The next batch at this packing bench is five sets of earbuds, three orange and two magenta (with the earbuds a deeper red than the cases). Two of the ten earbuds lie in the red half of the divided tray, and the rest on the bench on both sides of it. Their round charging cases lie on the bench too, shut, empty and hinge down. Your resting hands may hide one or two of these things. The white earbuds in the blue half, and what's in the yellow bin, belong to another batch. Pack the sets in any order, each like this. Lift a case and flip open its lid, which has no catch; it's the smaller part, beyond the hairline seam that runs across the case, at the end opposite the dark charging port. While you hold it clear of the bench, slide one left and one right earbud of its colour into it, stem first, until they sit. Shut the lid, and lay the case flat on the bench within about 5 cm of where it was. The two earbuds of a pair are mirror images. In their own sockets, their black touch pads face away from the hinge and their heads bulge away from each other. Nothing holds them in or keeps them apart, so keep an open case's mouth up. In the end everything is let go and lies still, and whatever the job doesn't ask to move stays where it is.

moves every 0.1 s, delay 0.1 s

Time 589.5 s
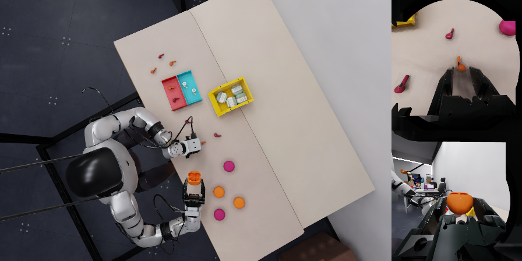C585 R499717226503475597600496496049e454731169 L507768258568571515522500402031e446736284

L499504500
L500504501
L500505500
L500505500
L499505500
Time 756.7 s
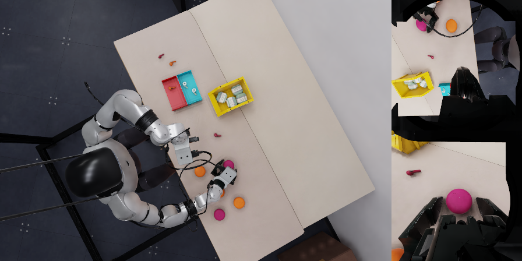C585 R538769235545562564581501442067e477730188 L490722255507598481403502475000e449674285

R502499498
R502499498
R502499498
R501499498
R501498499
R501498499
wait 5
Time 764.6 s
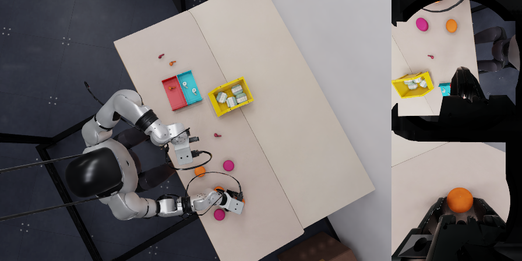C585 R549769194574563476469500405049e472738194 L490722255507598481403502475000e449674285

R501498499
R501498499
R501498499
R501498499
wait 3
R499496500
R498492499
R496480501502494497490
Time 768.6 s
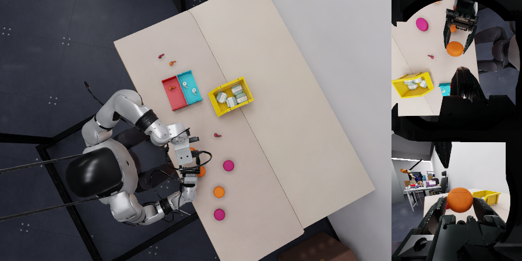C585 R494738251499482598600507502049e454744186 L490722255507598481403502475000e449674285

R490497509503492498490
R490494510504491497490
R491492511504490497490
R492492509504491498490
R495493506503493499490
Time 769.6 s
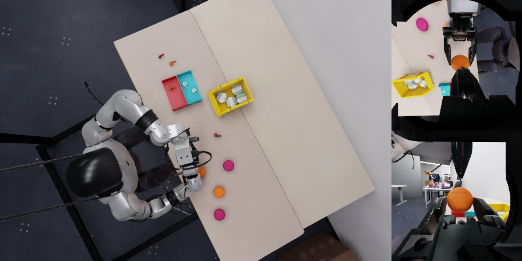C585 R489732258475476594597496525049e461744192 L490722255507598481403502475000e449674285

hold
hold
L500503499500499498500
L500506499499499497500
L499510497
L500512496
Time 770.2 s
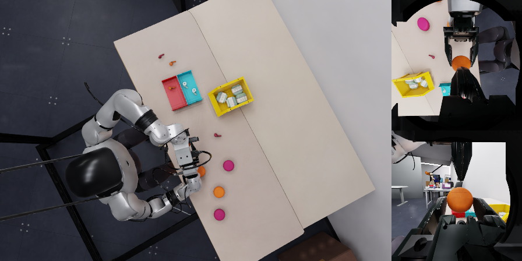C585 R488732258475475594597497525049e461744192 L490724255509598481403504474000e449674285

L500511496
L499510497
L499508500
L498507502
L498503503
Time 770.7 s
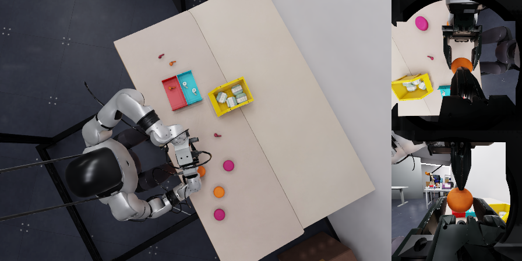C585 R488732258475475594597498525049e461744192 L490728255510598481403505474000e450676287

L498501505
R501498500 L497500506
R501498500 L497500508
L497501509
L497501510
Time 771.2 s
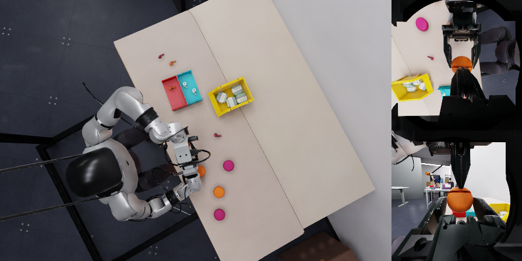C585 R488732258475475594597498526049e461744192 L489727256510597479403505475000e449676288

L497503510
R501498499 L497504511
R500498499 L497506510
R500498499 L497508510
R500498500 L497509507
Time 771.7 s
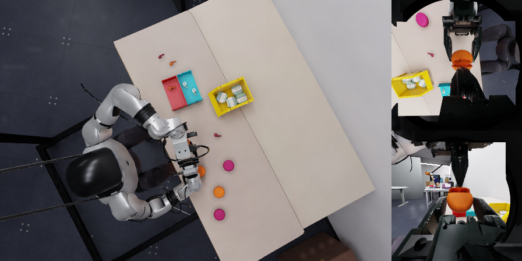C585 R488733258475476594597499525049e461744192 L489727259511597479404505474000e447676290

R500497500 L497510506
R500497500 L497510504
R499497501 L497510503
R499497501 L497504503
L497500506
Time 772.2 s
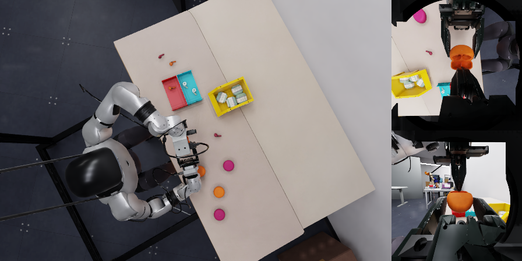C585 R489732258476475594597498525049e461744192 L488729261510597479403505475000e447677292

L497497509
L497495511
L498497509
L499499503
hold
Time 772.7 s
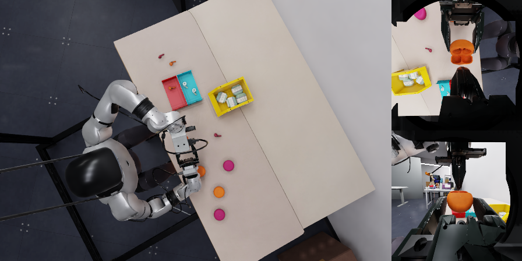C585 R488732258475475593597498525049e461744192 L487728264509597480404504474000e445677294

hold
L499498503500498499500
L499496504500496498500
L496501514498489497500
L493506522496484495500
L489513529495482494540
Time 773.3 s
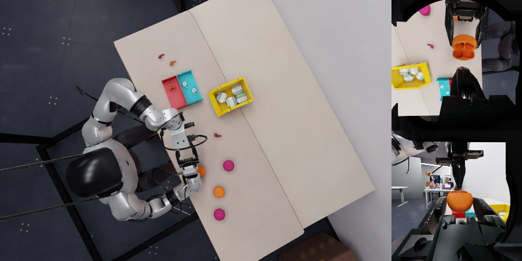C585 R488732258475475593597497525049e461744192 L487727268515597480406507465000e442677296

L488517530496482494540
L491513519497488496528
L493511520497488496509
L493511526496486495500
L494509522497488496500
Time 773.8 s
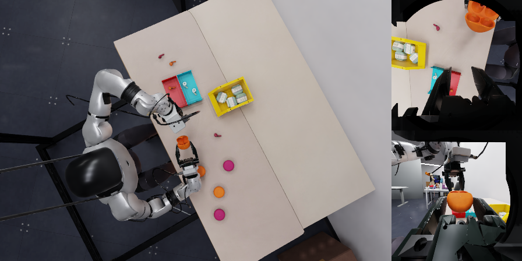C585 R488732258475475593597498525049e461744192 L483733282528594481420512442040e432682305

L495509521497489496500
L494511526496486495500
L494510523497488496500
L494510522497489496500
L494511527496486495500
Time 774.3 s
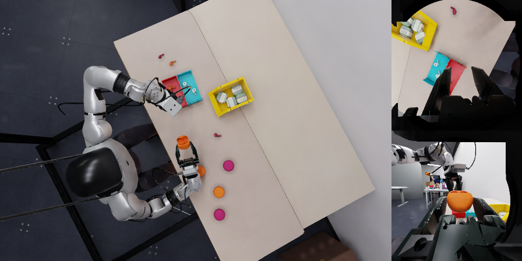C585 R488732258475475593597498525049e461744192 L480737295539591484435515425040e421686309

L494510523496488496500
L496510524497488495500
L495511529496485495500
L495509524497487496500
L496508524496487495500
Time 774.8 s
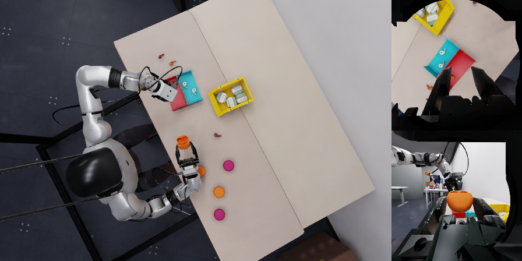C585 R488732258475475593597498525049e461744192 L477741307548587490454515413040e414689310

L495511529496485494500
L495510525496487496500
L496508525496487495500
L494510530496484494500
L494509525497487495500
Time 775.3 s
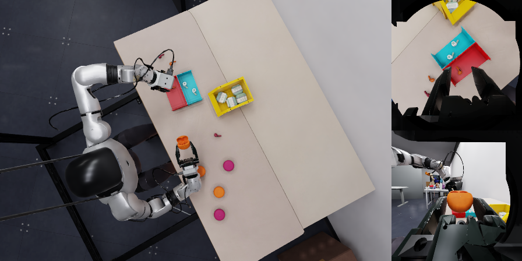C585 R488732258475475593597498525049e461744192 L475745319555583497474513404040e410691310

L496508527497486495500
L495510531496484494500
L494509527496486495500
L495508527496486494500
L495509531496484494500
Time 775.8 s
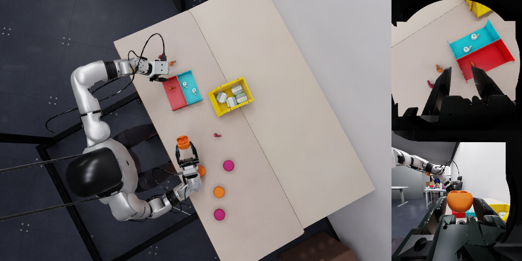C585 R488732258475475594597498525049e461744192 L472749332561579506496510401040e409693310

L494512534496482494500
L495511531496483494500
L496507521497488495500
L497508516498489496500
L498511513498489496500
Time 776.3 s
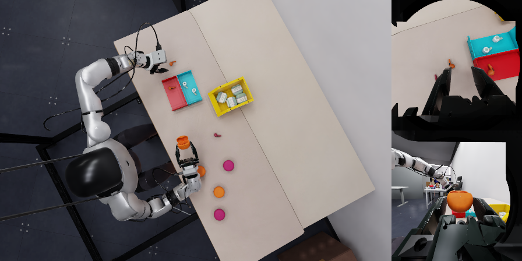C585 R488732258475475594597498525049e461744192 L470754344564575516518505402040e411696311

L498511510498491497500
L498509509498492497500
L498509507498493498500
L498510506498493498500
L498507504499495499500
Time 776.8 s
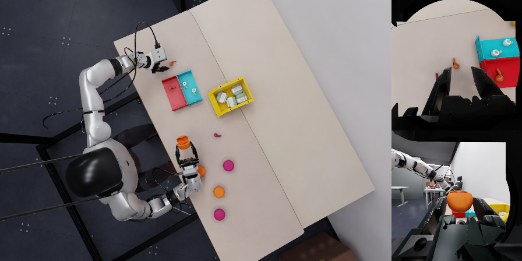C585 R488732258475475594597498525049e461744192 L470758347565573521528502404040e413698312

L498507503499495499500
L498508502499495499500
L498509502498495499500
L498507502499496499500
L498506503499496499500
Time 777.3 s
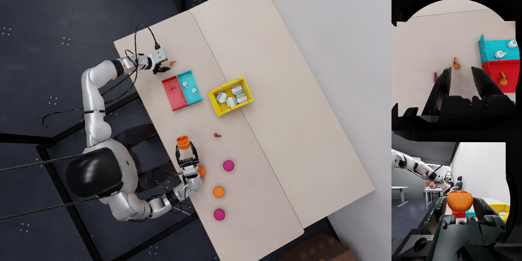C585 R488732258475475594597498525049e461744192 L470761348566572523533501406040e414700312

L497504502499497500500
L497503502
L496502502
L497501501
L497502500
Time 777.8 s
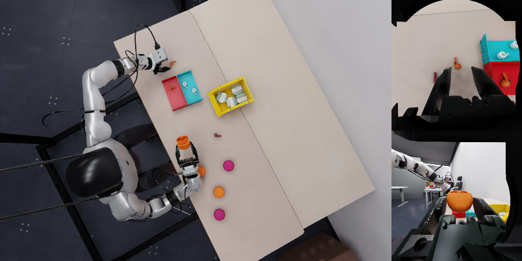C585 R488732258475475594597498525049e461744192 L470762348566571525535500406040e415701312

L497502500
L497501501
L497501501
L497501501
L497501501
L497501501
L498501501
L498502500
L498501500
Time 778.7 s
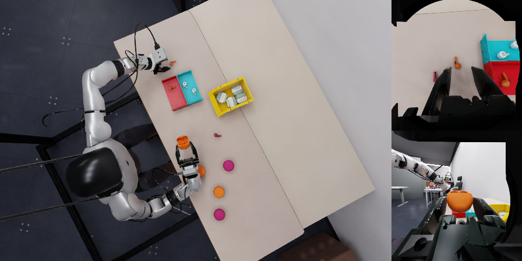C585 R488732258475475594597498525049e461744192 L470762348565572525536500407040e415701312

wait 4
L500502501500500500495
L501503502500500500495
L502505504500500500492
L504506504500500499495
L502504504
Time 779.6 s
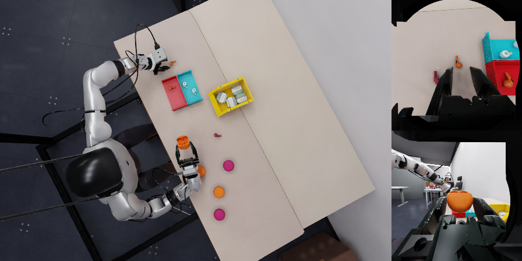C585 R488732258475475594597498525049e461744192 L470763349565572525536500407032e415702312

L502504504
L503505504
L503505503
L502504503e499510500
L502506502e498511500
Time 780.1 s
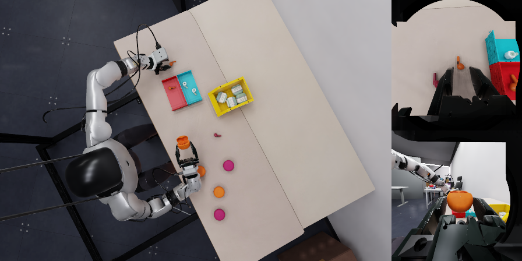C585 R488732258475475594597498525049e461744192 L470766350565572525537499407031e417704312

L506501502
L509498502
L500500500500500500500
L500500500
hold
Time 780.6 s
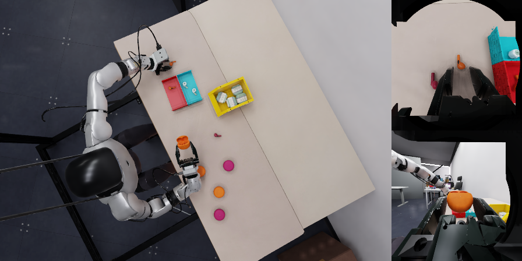C585 R488732258475475594597498525049e461744192 L471768350565572525537498407031e417707312

hold
L502498500
L502498500
L504499501501501499500
L506500501
L506500502502501499500
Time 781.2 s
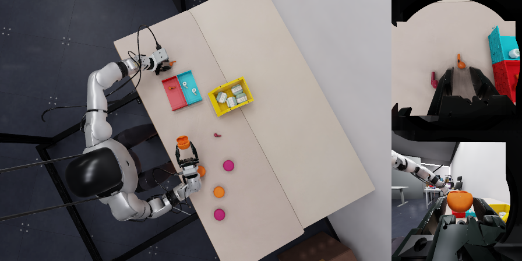C585 R488732258475475594597498525049e461744192 L471768351565572525537498407031e417707312

L505500501
L504500501
L503500501
L502501501
Le497507500
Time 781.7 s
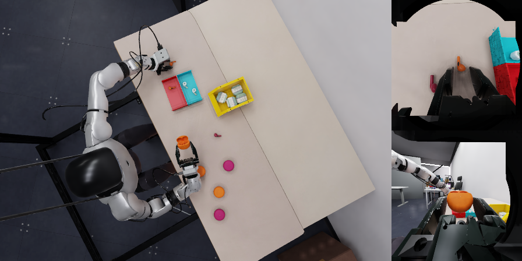C585 R488732258475475594597498525049e461744192 L472769351565572525537499407031e418708312

L501502500e496507499
L502500500
L503501500
L502502500
L500503500
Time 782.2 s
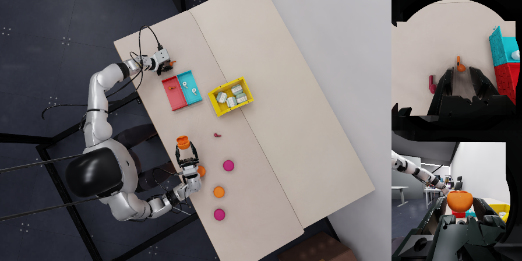C585 R488732258475475594597498525049e461744192 L472769351566571525537499407031e417710312

L500503499
L500504499
L499505499
L499506498
L499507498
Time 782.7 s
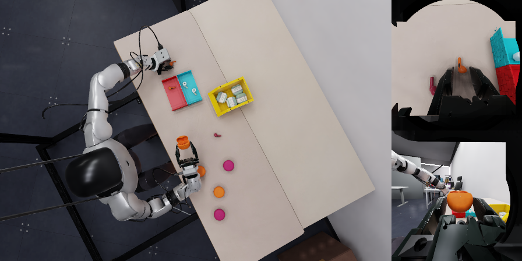C585 R488732258475475594597498525049e461744192 L473769352566570526537499407031e418711312

L499507497
L500500500500500500500
L500500500
hold
hold
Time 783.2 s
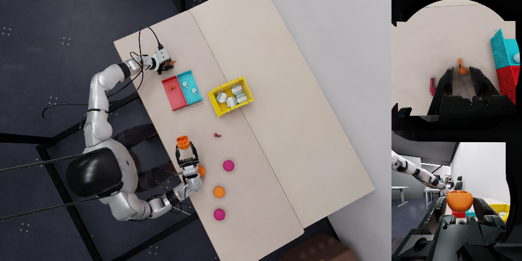C585 R488732258475475594597498525049e461744192 L473769352567570526537500407031e418711312

hold
hold
L500501499500500500495
L500500499500500500495
L500500499500500500490
L500500499500501500490
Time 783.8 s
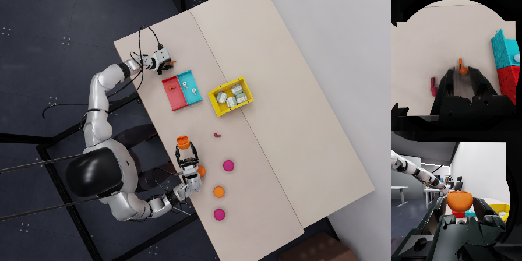C585 R488732258475475594597498525049e461744192 L473769352567570527537500407025e418711312

L500500500500500500490
L500500500500500500491
L500500500500500500492
L500500500500500500495
L499496500500500500495
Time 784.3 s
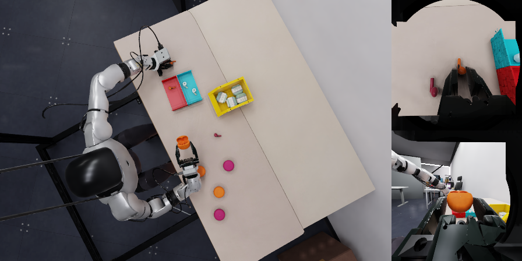C585 R488732258475475594597498525049e461744192 L473769352567570526537500407016e418711312

L499492500500501500505
L497478496502506502500
L494465494504511504500
L494464482504517507500
L495471470504520510500
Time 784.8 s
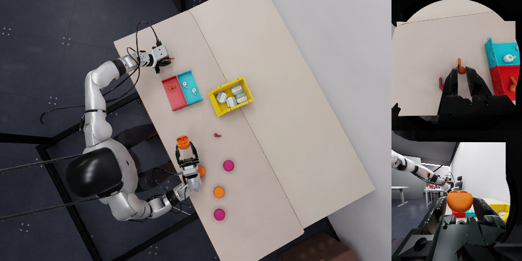C585 R488732258475475594597498525049e461744192 L472760352567570524530504405016e414705312

L499480462504520510500
L502486458504519509500
L504492463503515508500
L505489464504515507500
L507486463504515506500
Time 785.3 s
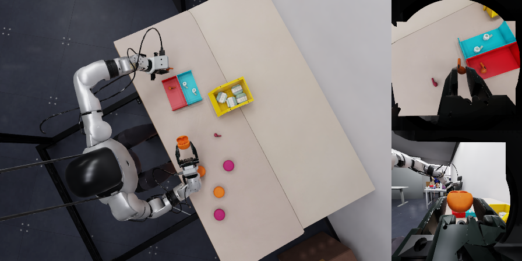C585 R488732258475475594597498525049e461744192 L472751337562578511503511401016e409696311

L505487466504514505500
L505488465504514506500
L506487464505515506500
L506487467505514505500
L506488465505515506500
